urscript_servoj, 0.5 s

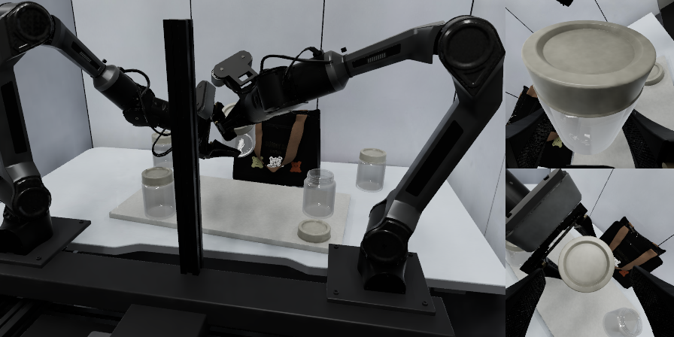R joints 78 72 -42 -77 47 69, 212 -42 279, 80 44 -41, 59 -70 40, 96. L joints -34 92 -42 58 -33 4, 281 -14 209, 36 -86 -36, -79 -7 -61, 74. Camera -576 -188 487, 92 14 -38, 16 -99 1
servoj([1.3649, 1.2531, -0.7372, -1.3430, 0.8173, 1.2042]) # right
rq_move(9) # right
servoj([-0.5951, 1.6065, -0.7362, 1.0039, -0.5835, 0.0664]) # left
rq_move(65) # left

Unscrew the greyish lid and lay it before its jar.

servoj([1.2633, 1.3440, -0.7609, -1.4479, 0.6992, 1.2893]) # right
rq_move(8) # right
rq_move(96) # left
